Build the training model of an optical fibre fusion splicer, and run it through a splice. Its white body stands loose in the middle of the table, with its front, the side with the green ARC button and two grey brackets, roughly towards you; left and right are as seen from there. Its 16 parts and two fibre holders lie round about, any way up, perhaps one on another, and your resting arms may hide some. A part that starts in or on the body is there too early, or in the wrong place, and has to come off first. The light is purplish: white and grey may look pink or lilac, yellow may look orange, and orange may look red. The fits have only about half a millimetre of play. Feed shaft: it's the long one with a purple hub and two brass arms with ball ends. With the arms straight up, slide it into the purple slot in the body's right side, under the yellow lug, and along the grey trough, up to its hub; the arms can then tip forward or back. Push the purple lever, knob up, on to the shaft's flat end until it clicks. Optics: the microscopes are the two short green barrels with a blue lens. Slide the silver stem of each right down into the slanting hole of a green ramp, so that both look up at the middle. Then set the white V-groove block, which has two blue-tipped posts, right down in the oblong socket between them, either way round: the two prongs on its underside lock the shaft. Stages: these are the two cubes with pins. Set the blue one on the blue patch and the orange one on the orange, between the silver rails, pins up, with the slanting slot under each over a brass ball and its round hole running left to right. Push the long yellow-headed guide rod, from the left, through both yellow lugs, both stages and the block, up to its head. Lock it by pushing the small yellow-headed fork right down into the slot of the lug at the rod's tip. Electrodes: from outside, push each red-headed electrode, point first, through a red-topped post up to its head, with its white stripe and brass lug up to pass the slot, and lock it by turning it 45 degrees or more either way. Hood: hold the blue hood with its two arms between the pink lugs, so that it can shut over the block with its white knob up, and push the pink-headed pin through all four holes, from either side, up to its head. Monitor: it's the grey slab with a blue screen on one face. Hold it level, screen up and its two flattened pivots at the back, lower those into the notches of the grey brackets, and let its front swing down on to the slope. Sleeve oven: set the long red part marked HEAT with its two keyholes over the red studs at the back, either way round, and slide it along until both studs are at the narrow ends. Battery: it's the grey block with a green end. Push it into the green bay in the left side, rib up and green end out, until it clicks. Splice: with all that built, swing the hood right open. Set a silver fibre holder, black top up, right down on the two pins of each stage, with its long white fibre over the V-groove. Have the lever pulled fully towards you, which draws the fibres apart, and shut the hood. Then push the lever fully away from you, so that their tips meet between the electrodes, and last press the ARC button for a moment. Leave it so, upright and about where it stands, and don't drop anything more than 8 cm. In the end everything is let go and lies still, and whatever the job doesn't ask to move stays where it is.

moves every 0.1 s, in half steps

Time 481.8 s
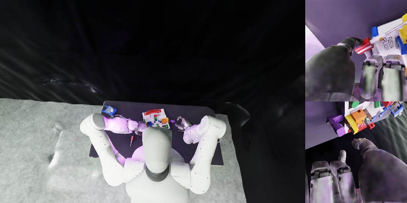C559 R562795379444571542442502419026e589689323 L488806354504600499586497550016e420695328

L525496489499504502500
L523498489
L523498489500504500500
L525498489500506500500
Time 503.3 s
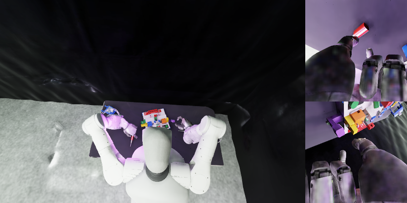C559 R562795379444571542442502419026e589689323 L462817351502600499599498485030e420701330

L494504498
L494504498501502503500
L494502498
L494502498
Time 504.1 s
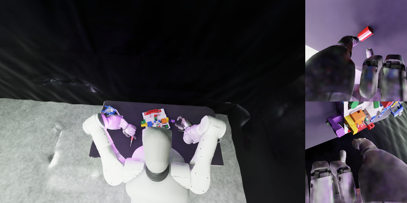C559 R562795379444571542442502419026e589689323 L460818351499600499599501483030e421701331

hold
hold
hold
L502512501
L502524501
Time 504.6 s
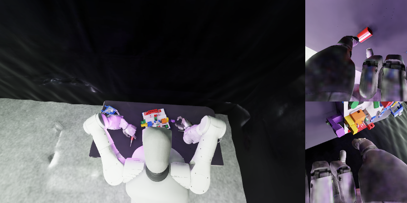C559 R562795379444571542442502419026e589689323 L460820351499600499599500483030e421703332

L503528499
L502526501
L500526500
L501526498
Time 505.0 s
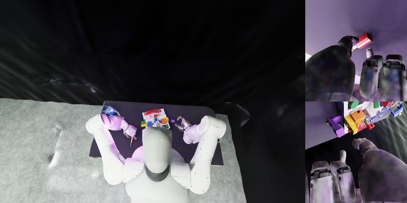C559 R562795379444571542442502419026e589689323 L460826351499600499599500483030e423707333

L501522498
L500518500
L500516500
L501508498501500498480
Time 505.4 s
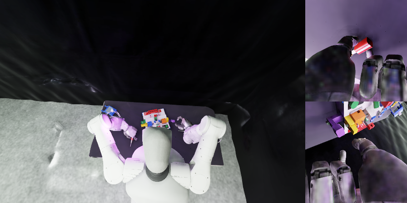C559 R562795379444571542442502419026e589689323 L460829351500600500599500483025e423710334

L501502498501500498480
L500500500500500500494
hold
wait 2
L500488500
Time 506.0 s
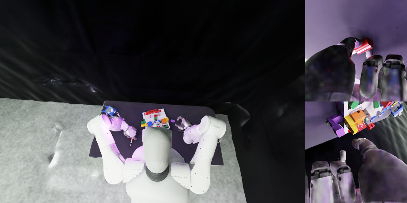C559 R562795379444571542442502419026e589689323 L460829351500600500599500483016e423710334

L500476500
L498474499
L498474499
L499472502
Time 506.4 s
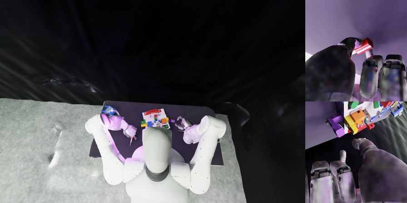C559 R562795379444571542442502419026e589689323 L460823351500600500599500483016e422706333

L499474502
L500486500
hold
hold
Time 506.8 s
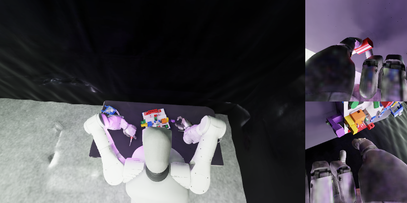C559 R562795379444571542442502419026e589689323 L461821351500600500599500483016e422703332

hold
L496500511500490500500
L492502523500482500500
L491502527500482500500
L492502525500484500500
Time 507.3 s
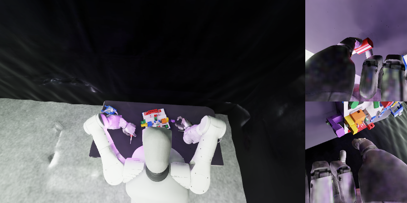C559 R562795379444571542442502419026e589689323 L459821356500600500600500495016e421704332

L492502523500482500500
L492502525500482500500
L491502527500482500500
L494502523500482500500
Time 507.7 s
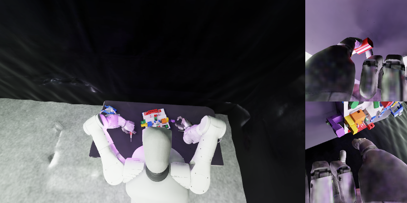C559 R562795379444571542442502419026e589689323 L458821361500600500600500509016e420705331

L494502523501482498500
L491502527501482498500
L491502527500482500500
L494502523500482500500
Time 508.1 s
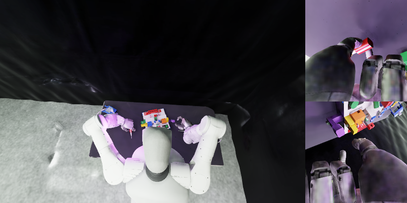C559 R562795379444571542442502419026e589689323 L456821367501600500597499523016e419707331

L492502523500482500500
L491502527500482500500
L493502527500482500500
L494502523500482500500
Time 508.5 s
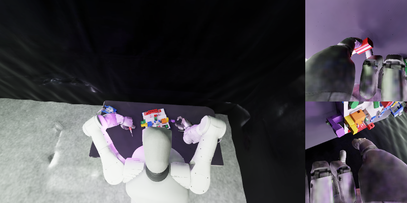C559 R562795379444571542442502419026e589689323 L454822373501600500593499536016e418708331

L492502525501482498500
L491502527501482498500
L492502525500482500500
L494502525500482500500
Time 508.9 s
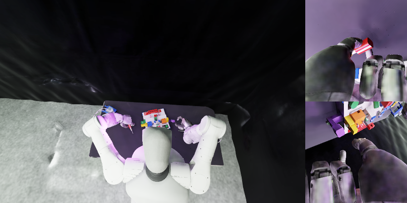C559 R562795379444571542442502419026e589689323 L453822377502600501588498547016e417709331

L494502523500482500500
L493504521500484500500
L494504519500486500500
L494502517500488500500
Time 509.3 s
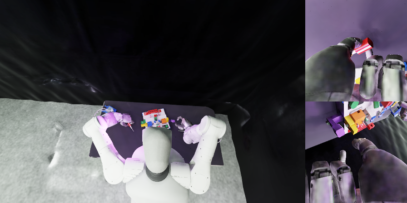C559 R562795379444571542442502419026e589689323 L452823383502600501581498558016e417711331

L497502516501490498500
L497502514501490498500
L497508509500494500500
L499510504
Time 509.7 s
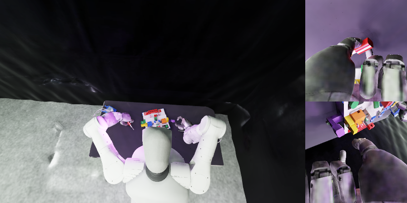C559 R562795379444571542442502419026e589689323 L451824385502600501578498563016e417713331

L499510502500498500500
L499510504
L499510502
L501508503
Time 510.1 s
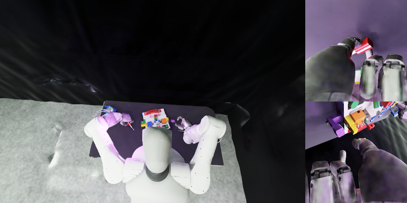C559 R562795379444571542442502419026e589689323 L450826386502600501577498564016e418714332

L501508503500498500500
L501508503
L499508502
L499508502500498500500
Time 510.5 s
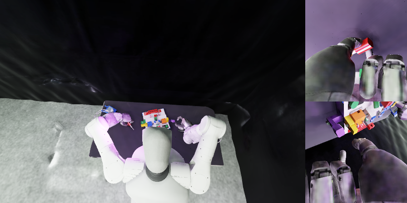C559 R562795379444571542442502419026e589689323 L450827386502600501576498564016e418716332

L501506503
L502506501
L500508500
L500508500
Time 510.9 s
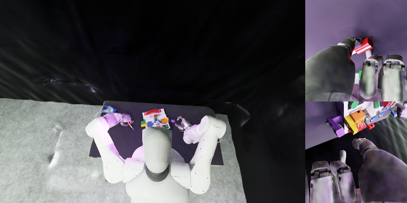C559 R562795379444571542442502419026e589689323 L450829386502600501576498565016e419717332

L500506500
hold
hold
hold
hold
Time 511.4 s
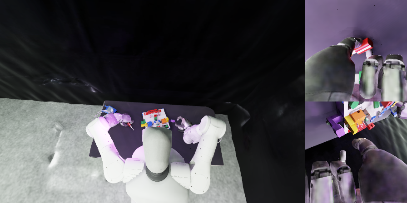C559 R562795379444571542442502419026e589689323 L450830386502600501576498565016e419717333

L502500501500500500516
L502500501500500500516
L500500500500500500507
hold
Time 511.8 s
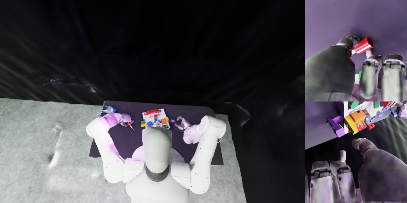C559 R562795379444571542442502419026e589689323 L451829386502600501576498565026e419717332

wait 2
L500490500
L500480500
L497476501
L498474499
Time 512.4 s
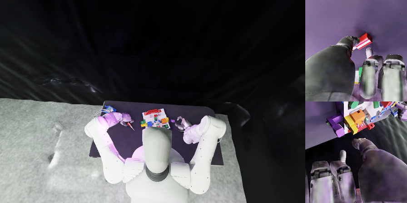C559 R562795379444571542442502419026e589689323 L451825386502600501576498565026e418714332

L498476499
L498474499500500500505
L498472499500500500505
L499472502
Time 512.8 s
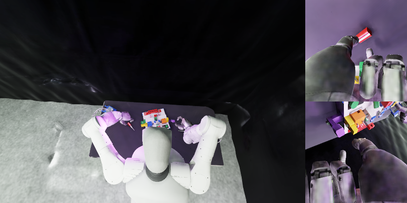C559 R562795379444571542442502419026e589689323 L450820386502600501576498565030e416710330

L500484500
L498496499
hold
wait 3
L504502495509500510500
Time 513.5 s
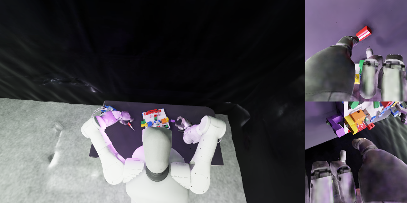C559 R562795379444571542442502419026e589689323 L450819386501600502576498565030e416708330

L507502492518500517500
L508500494514500513500
L505500498513500513500
L506500496514502513500
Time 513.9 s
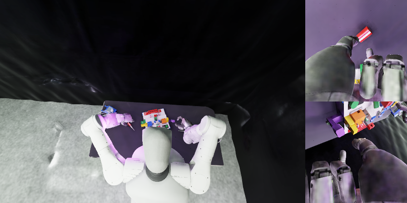C559 R562795379444571542442502419026e589689323 L452819384490599514576499565030e418704330

L506500496514502513500
L506500496511500510500
L506500496511500510500
L506502496513500511500
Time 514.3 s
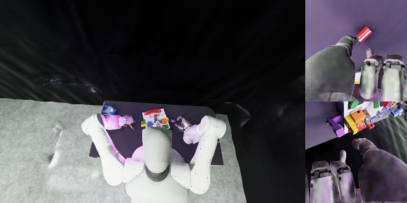C559 R562795379444571542442502419026e589689323 L453819383481595523577499564030e420701330

L506502496515500511500
L504502495511500510500
L506500496511500512500
L506500496513500513500
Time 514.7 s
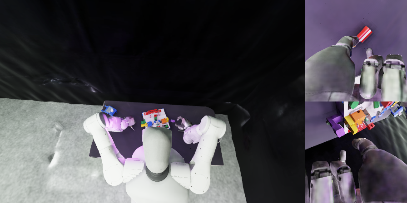C559 R562795379444571542442502419026e589689323 L453820382474591531576500564030e422700331

L506502496513502513500
L506502496511502510500
L503500497507500504500e492506497
Le487506495
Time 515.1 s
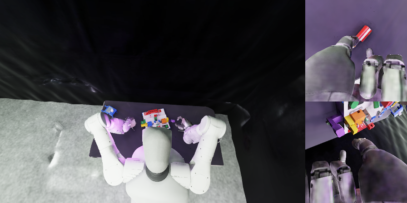C559 R562795379444571542442502419026e589689323 L454820382468587538577500564030e424700332

hold
hold
hold
L496512505
L492522510
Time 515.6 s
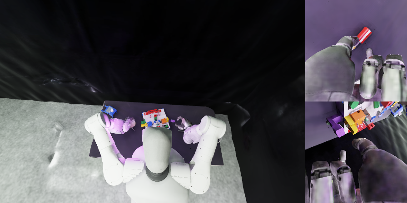C559 R562795379444571542442502419026e589689323 L453822383468587538577500564030e423702332

L493524508
L493524508e487528500
L492522510e484528499
L491522508
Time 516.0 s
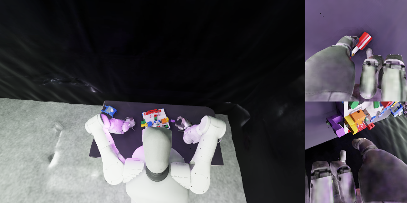C559 R562795379444571542442502419026e589689323 L452827385468587538577500564030e422707333

L494520506
L496516507
L496512505
L499506502498500499480e487512495
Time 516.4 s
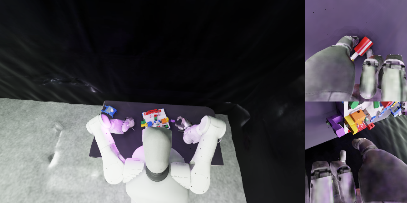C559 R562795379444571542442502419026e589689323 L451830386468587538577501564025e422710334

L502502501498500499480e487508494
L497500501500500500494
hold
hold
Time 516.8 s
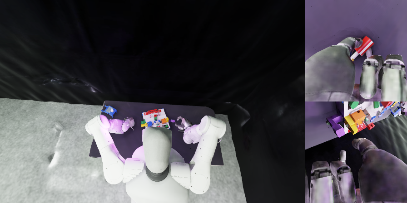C559 R562795379444571542442502419026e589689323 L451830386468587538577501564016e421710333

hold
L500488500
L500476500
L499472502
L500472500
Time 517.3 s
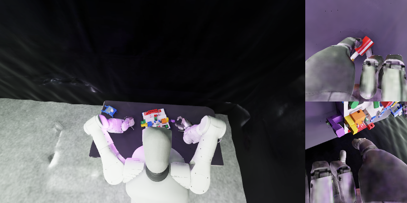C559 R562795379444571542442502419026e589689323 L451825386468587538577501564016e419707331

L500472500
L499474502e480488485
L499486502e483498488
L500496500
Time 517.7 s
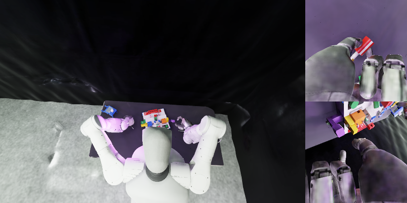C559 R562795379444571542442502419026e589689323 L451821386468587538577501564016e417705329

hold
hold
hold
L507494511
L512490521502504501500
